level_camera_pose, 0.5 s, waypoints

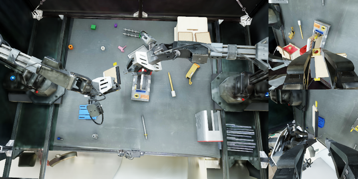R -25 770 277, -75 65 -12, 65 76 9, 39. L -79 817 224, 61 79 6, -79 61 -9, 18. Camera 1035, -1 97 26, 100 1 0
R494693319425565488565576509039 L480704306561579506421561491018

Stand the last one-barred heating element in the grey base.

R491694322424564490564576504039 L481701305564577505424564491000
